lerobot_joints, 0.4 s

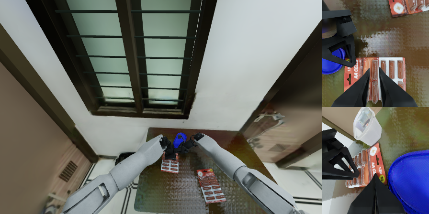R joints -33 -25 47 53 -20 -30 74, 582 -75 13, -21 80 -55, 75 -23 -62, 0. L joints 31 23 -56 -81 -17 29 65, 523 -46 34, -6 -44 -90, -99 13 0, 22. Torso joints -215. Base. Camera 152 59 804, 79 -1 -61, 0 -100 1
{"right_j1.pos": -33.4, "right_j2.pos": -25.0, "right_j3.pos": 47.5, "right_j4.pos": 53.2, "right_j5.pos": -20.4, "right_j6.pos": -30.1, "right_j7.pos": 74.0, "right_grip.pos": 0, "left_j1.pos": 31.1, "left_j2.pos": 22.9, "left_j3.pos": -56.3, "left_j4.pos": -81.0, "left_j5.pos": -17.5, "left_j6.pos": 29.2, "left_j7.pos": 65.3, "left_grip.pos": 25, "t1.pos": -215.5, "forward.pos": 0.0, "left.pos": 0.0, "turn_left.pos": 0.0}

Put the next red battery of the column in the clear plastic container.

{"right_j1.pos": -32.6, "right_j2.pos": -25.3, "right_j3.pos": 48.7, "right_j4.pos": 52.9, "right_j5.pos": -19.0, "right_j6.pos": -31.0, "right_j7.pos": 72.6, "right_grip.pos": 0, "left_j1.pos": 30.9, "left_j2.pos": 22.4, "left_j3.pos": -56.4, "left_j4.pos": -79.8, "left_j5.pos": -17.5, "left_j6.pos": 28.3, "left_j7.pos": 64.5, "left_grip.pos": 17, "t1.pos": -215.5, "forward.pos": -0.1, "left.pos": 0.0, "turn_left.pos": 0.0}
